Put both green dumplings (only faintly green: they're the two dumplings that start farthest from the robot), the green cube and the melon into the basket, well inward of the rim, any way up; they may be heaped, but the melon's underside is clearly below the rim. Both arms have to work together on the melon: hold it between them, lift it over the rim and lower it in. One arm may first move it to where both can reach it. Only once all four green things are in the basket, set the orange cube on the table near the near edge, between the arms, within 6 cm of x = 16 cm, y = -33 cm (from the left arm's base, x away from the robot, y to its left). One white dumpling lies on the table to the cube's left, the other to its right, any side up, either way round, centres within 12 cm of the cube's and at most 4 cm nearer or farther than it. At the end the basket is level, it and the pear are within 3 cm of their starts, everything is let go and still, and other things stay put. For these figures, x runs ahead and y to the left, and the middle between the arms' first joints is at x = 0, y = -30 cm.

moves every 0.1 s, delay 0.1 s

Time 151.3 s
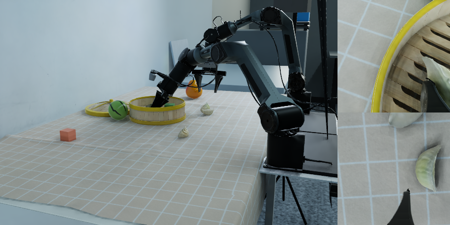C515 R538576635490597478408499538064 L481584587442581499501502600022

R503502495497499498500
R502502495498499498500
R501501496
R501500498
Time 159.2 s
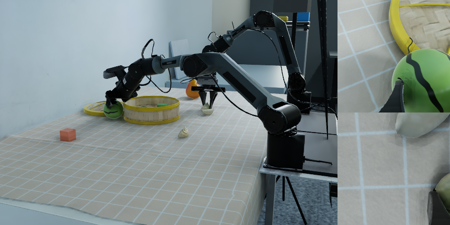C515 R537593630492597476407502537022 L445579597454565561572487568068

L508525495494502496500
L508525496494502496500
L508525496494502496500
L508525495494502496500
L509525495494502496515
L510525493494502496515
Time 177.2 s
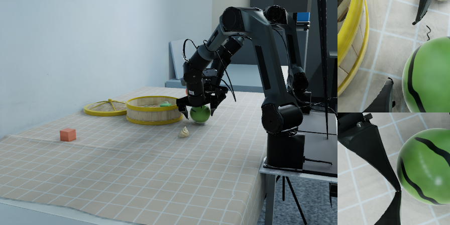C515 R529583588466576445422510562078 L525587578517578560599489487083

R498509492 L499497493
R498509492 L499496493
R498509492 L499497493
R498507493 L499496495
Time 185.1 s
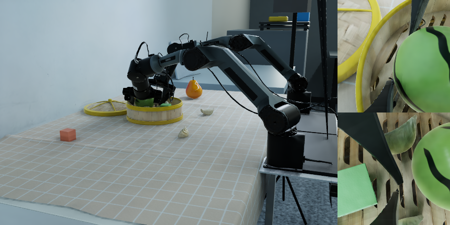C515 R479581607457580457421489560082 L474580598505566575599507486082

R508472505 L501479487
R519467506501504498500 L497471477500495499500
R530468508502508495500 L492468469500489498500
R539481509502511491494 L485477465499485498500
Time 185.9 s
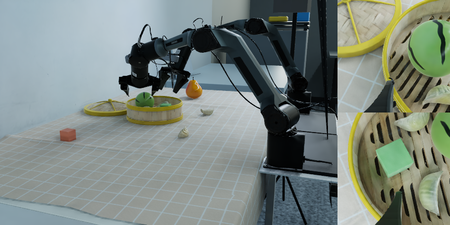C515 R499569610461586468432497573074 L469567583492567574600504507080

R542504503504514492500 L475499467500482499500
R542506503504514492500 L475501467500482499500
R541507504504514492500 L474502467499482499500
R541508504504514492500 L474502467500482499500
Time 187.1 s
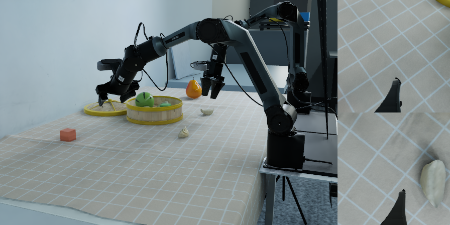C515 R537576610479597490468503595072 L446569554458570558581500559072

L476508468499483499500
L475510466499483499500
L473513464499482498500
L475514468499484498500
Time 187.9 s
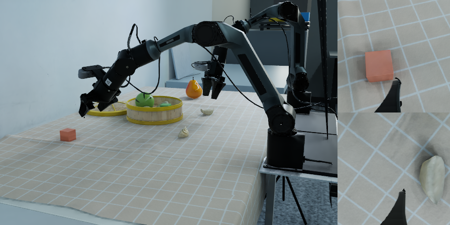C515 R537576611478597491468502595072 L432573536443572540557499582072

L485508483499491500500
L487507485499493500500
L488506487499494501500
L488506488499494501500
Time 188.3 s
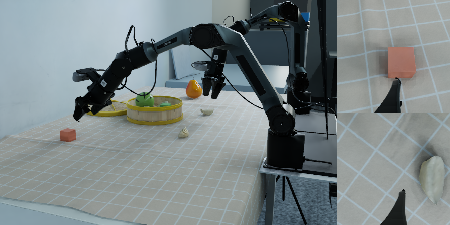C515 R537576611478597491468502595072 L429574532441573535550499587072

L489506488500494501500
L489506488500495501500
L489506488500495501500
L490505490499496501500
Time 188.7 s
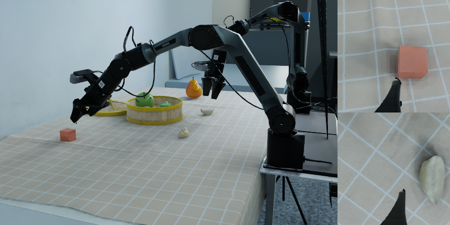C515 R537576611478597491468502595072 L427575530440573532546499589072

L492504493499497501500
L494504495
L495504496
L496504496
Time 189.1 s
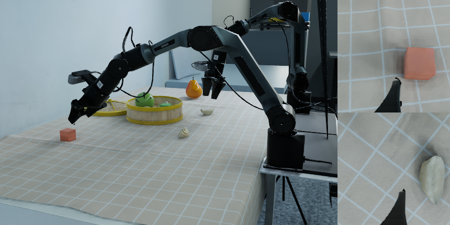C515 R537576611478597491468502595072 L426575529439573530544499590072

L496504496
L496503496
L497502497
L498500498
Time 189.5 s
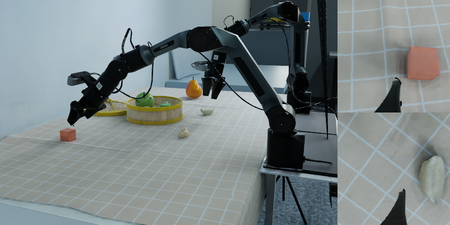C515 R537576611478597491468502595072 L426577528439573530543500590072

hold
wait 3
R499511501500498500490 L492510503499502497492
R499522502500497500490 L485520506497504494492
R499521501500497500495 L490520504497504494500
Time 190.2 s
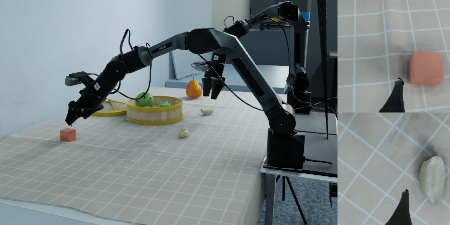C515 R537578611477597491467501594062 L422578529439573530544500590065

R498523500500498500495 L493523504497503494500
R497522499499499499495 L493522505498503495500
R496522499 L491520506498503496500
R497520499 L494518505498502496500
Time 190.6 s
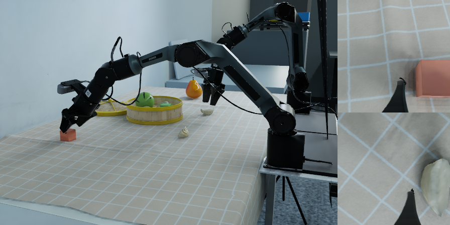C515 R536585611478597491465500594058 L418585530443576530546500589065

R498517499 L496515504498502496500
R499513499 L499510503499501497500
R499511499 L500508503
R499511499 L500508504
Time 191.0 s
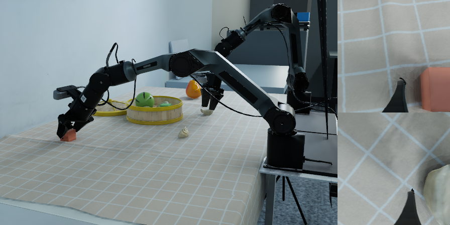C515 R536588611477597491465500594058 L416588531444577530547501588065

R499512499 L499509505
R499513498 L499510505
R499513498 L499510504
R499510499 L501507503
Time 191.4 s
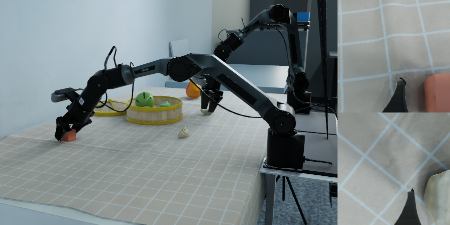C515 R535591611477597491465500594058 L414590532444577529547500588065

R500508499499500499484 L503505503500501498483
R501506499499500499484 L504503502500501498483
R501505499499500499493 L504502502499501498492
R501505499 L504502503
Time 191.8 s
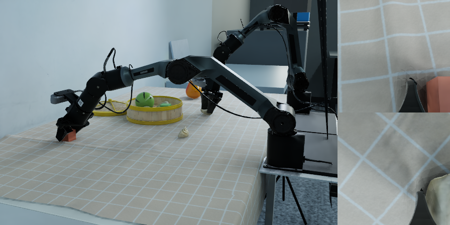C515 R535591611477597491465500594042 L413591532444577529547500588048

R501505499 L504502503
R501504500 L503502502
R501502500500500499472 L502502502500501499478
R500501500500500500472 L502501502500501499478
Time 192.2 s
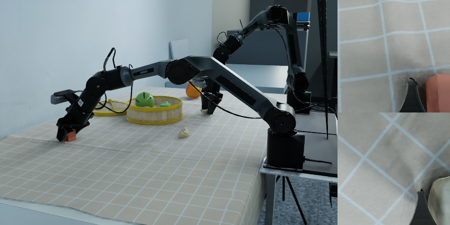C515 R535592611478597490465501594029 L414592532445579529547500588036

R500500500500500500485 L501500502500500500490
R500500500500500500489 L501500502500500500494
R500500500500500500489 L500500501500500500494
R500500500500500500489 L500500500500500500494
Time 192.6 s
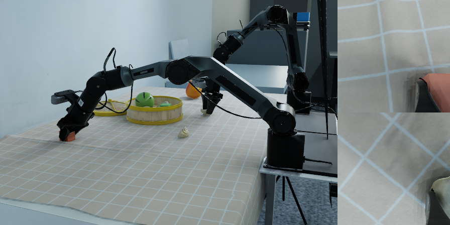C515 R535593611478597490465501594025 L414592532446579529548500588033

L500500500500500500504
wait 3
R501490499500500500505 L501492500
R502481498 L502485500
R512476491500503500500 L515482504500503500500
R519473485500506500500 L528479508500507500500
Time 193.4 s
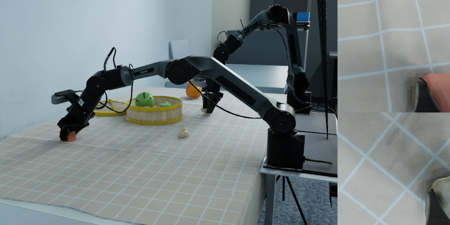C515 R536589610478597490466502594025 L416591532447580529548500588033

R517480486501506500500 L526481509500507502500
R522487484501508500500 L528484511501509503500
R528491481501509500500 L532487512501510503500
R532491477501510500500 L538488512500512502500
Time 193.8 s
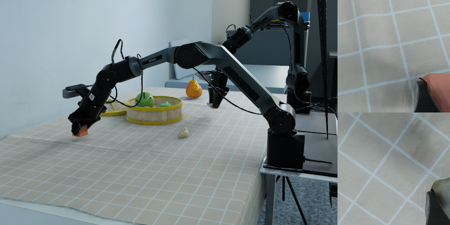C515 R544585603478597492473502596025 L427587535451581534556499583033

R521493485501507501500 L525488510500508503500
R520495485501508502500 L526489510500508503500
R523496482501508502500 L531490510500509503500
R528497477500511502500 L538490511500512502500
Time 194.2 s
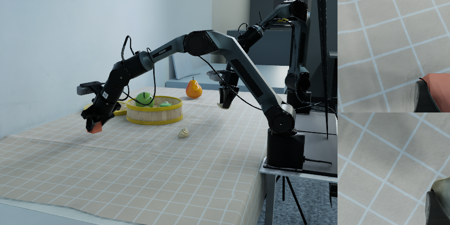C515 R553584596478598495482501598025 L438586538455581538565499576033

R519496485500508502500 L526491509500509502500
R518499486500508502500 L526491509501508502500
R520502483501508502500 L531492509501509502500
R525504479501510502500 L539493511500511502500
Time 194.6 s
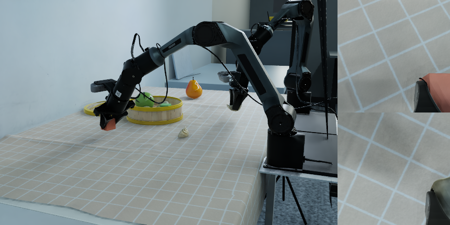C515 R561585590478598498491500600025 L449585541460581543573499569033

R517502486500507502500 L527493509500508502500
R510504491500505502500 L527493509500508502500
R506507493500503502500 L532493509500509502500
R507510493500503502500 L539494510500511502500
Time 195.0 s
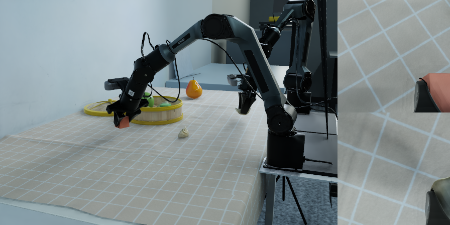C515 R566587586478597500498500600025 L460584544465581547580499560033

R504508496 L528495508500508502500
R502509498 L528495508500508502500
R499511500 L532495508500509502500
R499513500 L539496510500511501500
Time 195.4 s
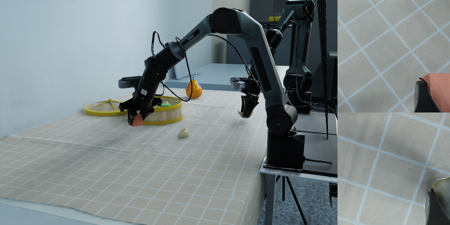C515 R567590584477597500500500600025 L471583547470581550586500551033

R499509501 L528496507500508501500
R499504501501499501516 L529496507500508501500
R499501501501499501516 L534496508500509501500
R499501501501499501510 L541497511500512501500
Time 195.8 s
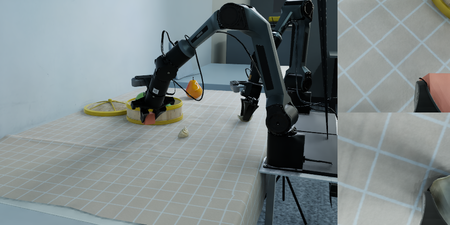C515 R567592584476597500500500600040 L482582550476581553591500542033

L530497508500508501500
L530497507500508501500
L534498508500509500500
L541498510500511500500
